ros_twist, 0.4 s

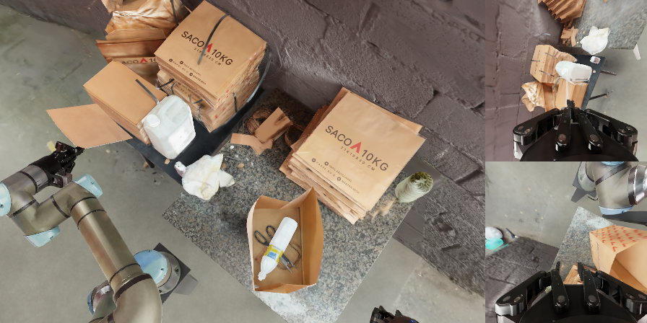R 332 -319 406, 32 13 -94, -38 92 0, 41. L 135 687 371, 74 21 -64, -59 -24 -77, 2. Camera 102 -7 1499, 27 22 -94, 63 -78 0

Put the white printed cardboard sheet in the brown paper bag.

right_twist: {linear: {x: 0.000, y: 0.000, z: 0.000}, angular: {x: 0.00, y: 0.00, z: 0.00}}
right_gripper: {position: 0.040}
left_twist: {linear: {x: 0.025, y: -0.211, z: 0.224}, angular: {x: -0.56, y: 0.39, z: -0.59}}
left_gripper: {position: 0.000}
